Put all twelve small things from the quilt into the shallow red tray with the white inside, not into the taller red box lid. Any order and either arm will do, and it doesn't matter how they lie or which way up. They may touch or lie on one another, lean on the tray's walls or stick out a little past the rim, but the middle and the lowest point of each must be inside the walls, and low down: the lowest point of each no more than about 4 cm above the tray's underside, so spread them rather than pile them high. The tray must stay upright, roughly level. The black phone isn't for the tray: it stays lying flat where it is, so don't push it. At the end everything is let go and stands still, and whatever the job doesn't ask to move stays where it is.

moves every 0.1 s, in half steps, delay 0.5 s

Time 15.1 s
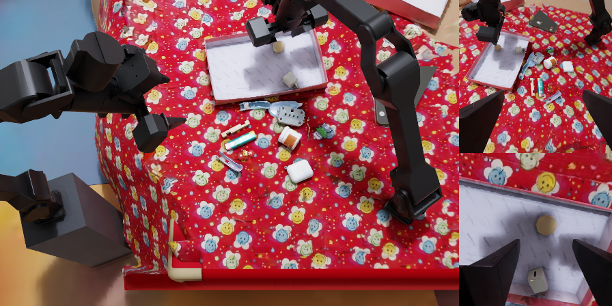C569 R524714401494599513593501537057 L470665335570566527537498407086

R501512372493464493500
R512516374493464493500
R522518378495466491500
R529518387495468493500
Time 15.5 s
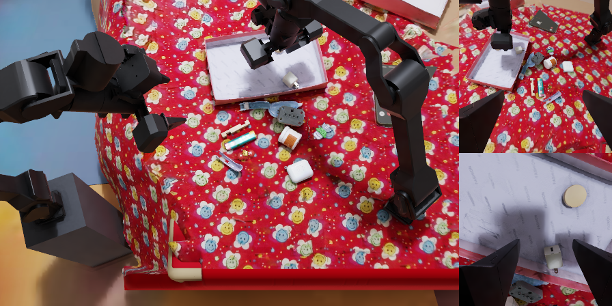C569 R521713386495599510586499550057 L470665335570566527537498407086

R532520402495470493500
R533520420497476493500
R528516442499482496500
R518512464498488498500
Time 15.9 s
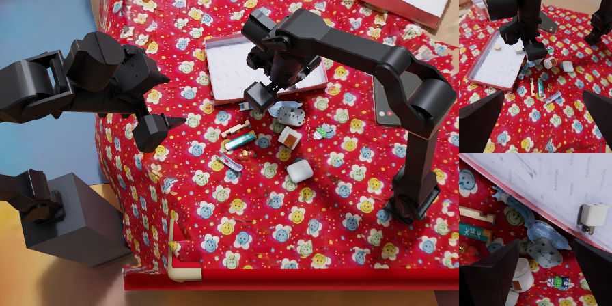C569 R522715361498600505571498570057 L470665335570566527537498407086

R508506487
hold
hold
hold
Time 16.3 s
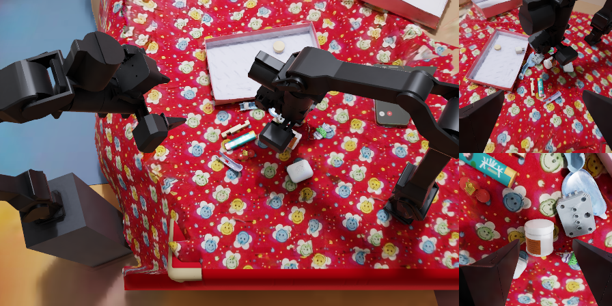C569 R528718343501600502557497582057 L470665335570566527537498407086

hold
hold
hold
hold
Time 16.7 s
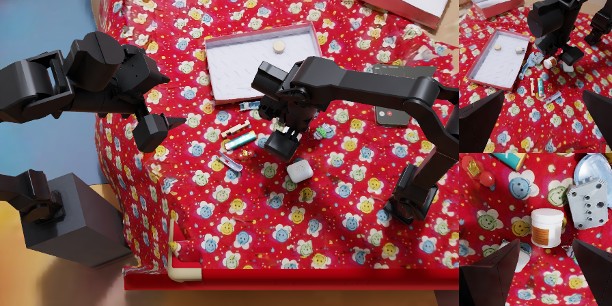C569 R529719340502600502554497584057 L470665335570566527537498407086

hold
R500508502
R498516502
R500522502500502500500
R498522500
R498522500
R500522502
R500522502498502500500
R500522500
R500520500
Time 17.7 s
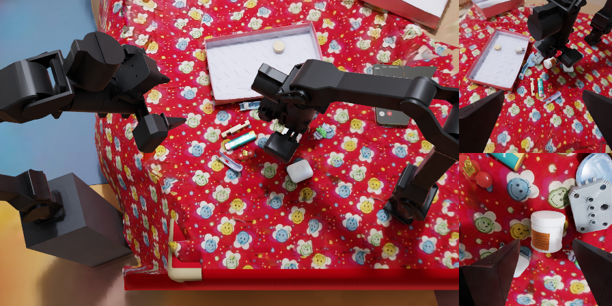C569 R529722340501600502554497584057 L470665335570566527537498407086

R500520500
R498516502
R500512500
R500506500500500500460
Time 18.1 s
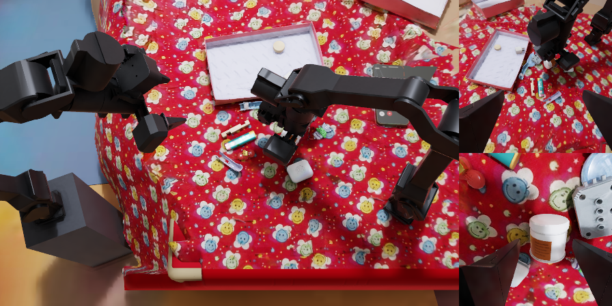C569 R529726340502600502555497584057 L470665335570566527537498407086

R500504500500500498460
R500500500500500498460
R500500500500500500464
R502502500500502500464
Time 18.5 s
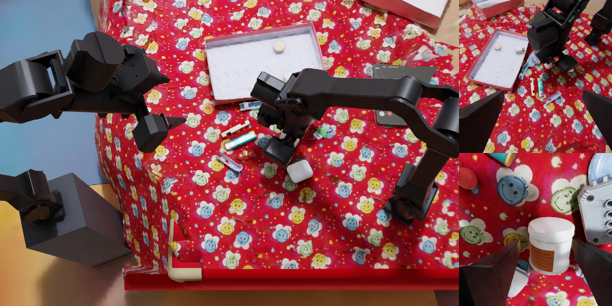C569 R529729341502600502555498583057 L470665335570566527537498407086

R502502500500502500464
R502478498
R500452498
R499422528498508502490
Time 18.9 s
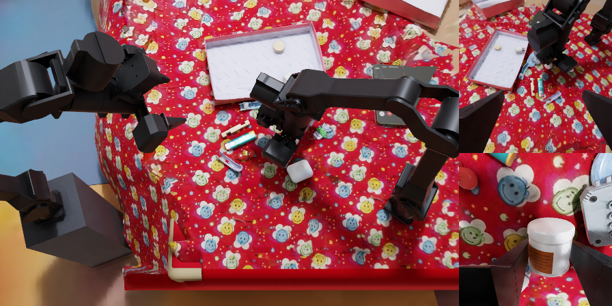C569 R529730340502600502555498584037 L470665335570566527537498407086

R501406557495518503490
R501408583499516504490
R500422589
R501428595
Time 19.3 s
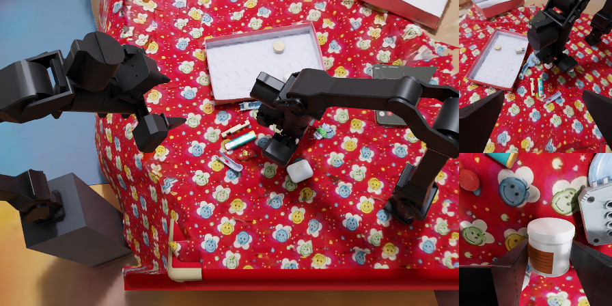C569 R529727340502600502555498583037 L470665335570566527537498407086

R502426598
R501454559
R499484518
hold
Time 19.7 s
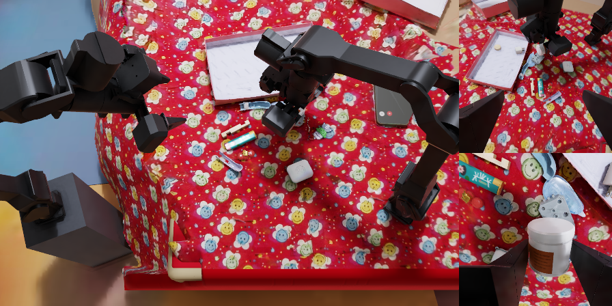C569 R529712350501600500563500578037 L470665335570566527537498407086

hold
hold
hold
R497510518
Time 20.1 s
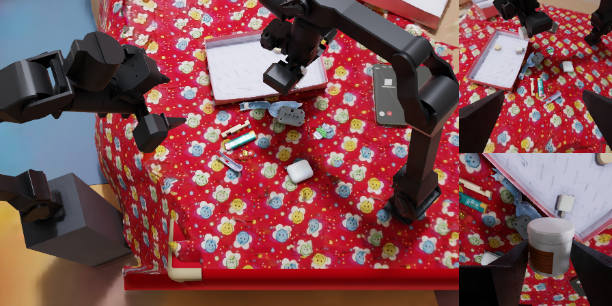C569 R529699367501600500562500578037 L470665335570566527537498407086

R492538560
R489572604
R493594627
R503594618
R507568580
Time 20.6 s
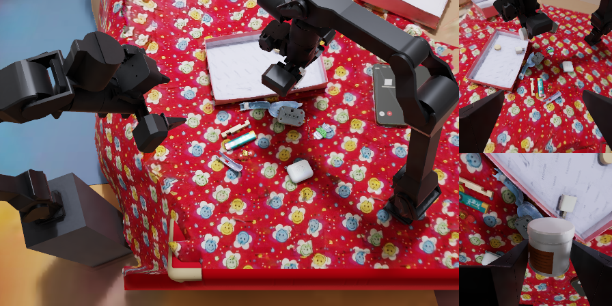C569 R529699367501600500562500579037 L470665335570566527537498407086

R505530533
R501506506
R498498502
hold
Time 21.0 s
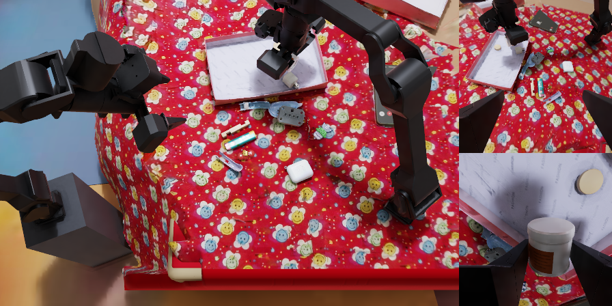C569 R528715387501600499563500578037 L470665335570566527537498407086

hold
hold
hold
R500508500
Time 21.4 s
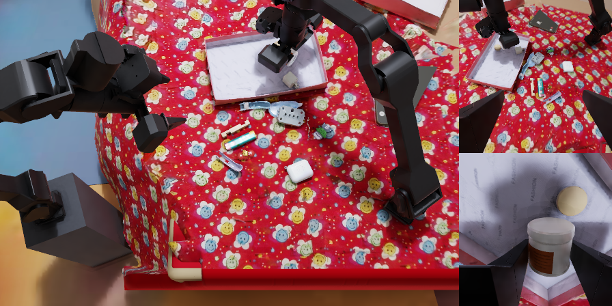C569 R529721394501600499562500578037 L470665335570566527537498407086

R498516500
R500516500
R500512500
R500506500502500500515
R498500500502498500515
R500498500500498500515
R500492500
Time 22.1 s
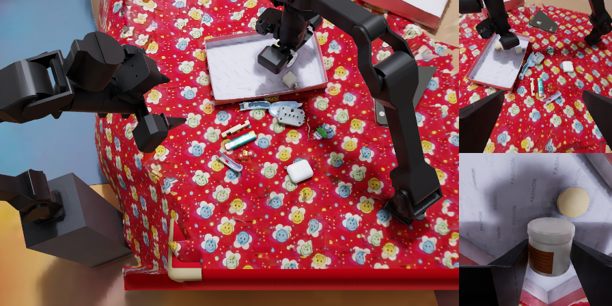C569 R529723394501600500562500578037 L470665335570566527537498407086

R500474500
R500458500
R505442458502484498500
R505434418504468499500
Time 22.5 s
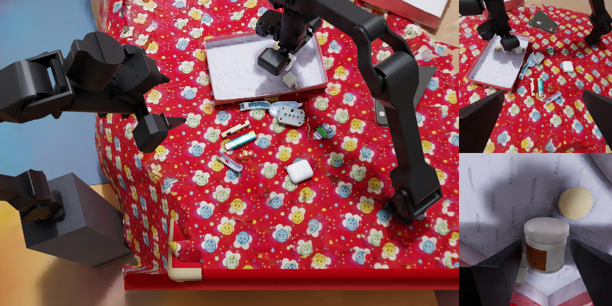C569 R529724394500600500562500578052 L470665335570566527537498407086

R506434400502458498515
R508434402502458498515
R507462442500476500506
R503490480500492500500
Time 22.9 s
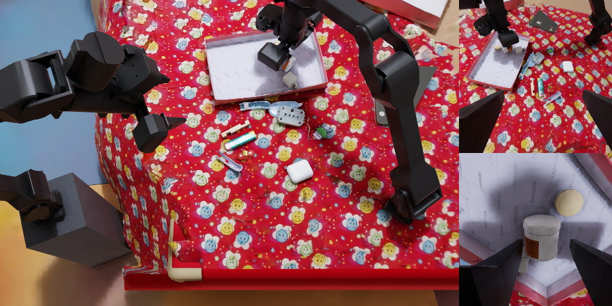C569 R529718393500600500561500579051 L470665335570566527537498407086

R502502500
hold
hold
hold
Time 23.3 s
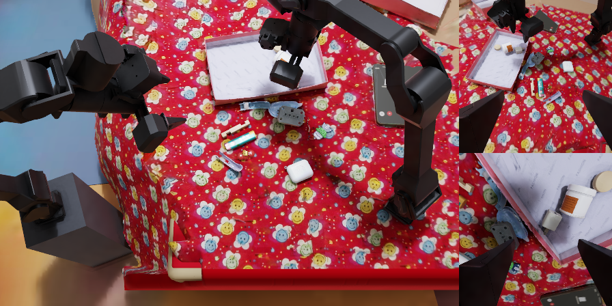C569 R530705375500600502538498592067 L470665335570566527537498407086

R497504493500498500500
R490510474500490500500
R481516444500478500500
R479522420500468498500
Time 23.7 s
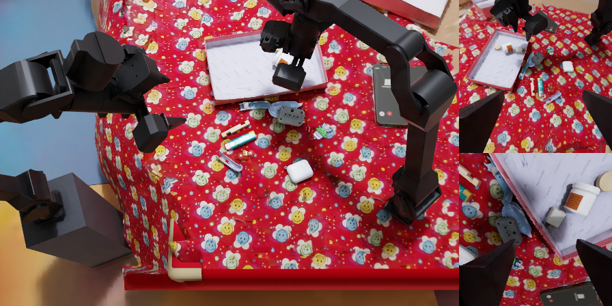C569 R530704374500600502537498593065 L470665335570566527537498407086

R482530400500460498500
R488538387500454498500
R499544380500452500500
R511548380500452500500
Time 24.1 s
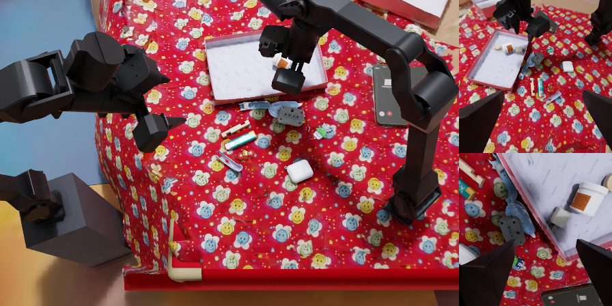C569 R529705370500600502533498594065 L470665335570566527537498407086

R523548386500454498500
R531546400500456498500
R534540418502462498500
R530532442500472500500
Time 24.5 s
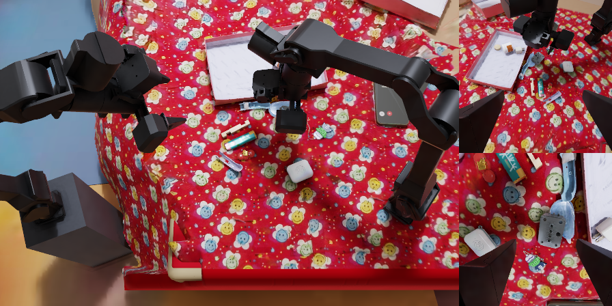C569 R526712350500600502505498600065 L470665335570566527537498407086

R518520466500484500500
R508508487
hold
hold
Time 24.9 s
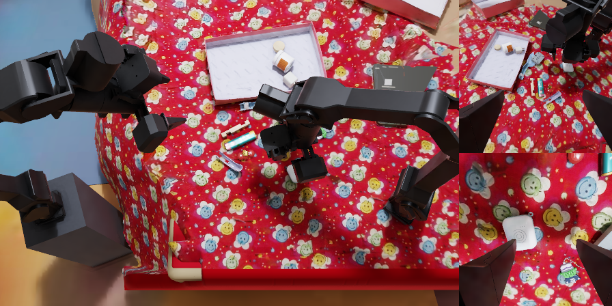C569 R531721328501600502474498597065 L470665335570566527537498407086

hold
hold
hold
hold
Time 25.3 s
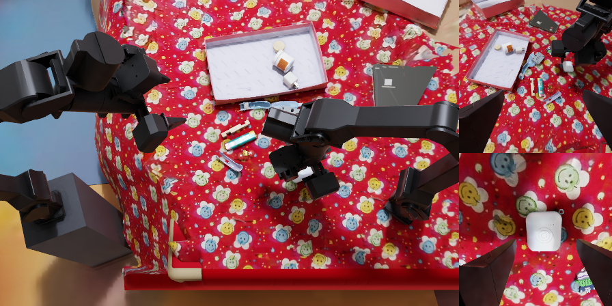C569 R535724322501600502464498593065 L470665335570566527537498407086

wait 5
R498508500
R496516499
R498522498
R499524496
R500524498
R500522498
R502516500
R500512500
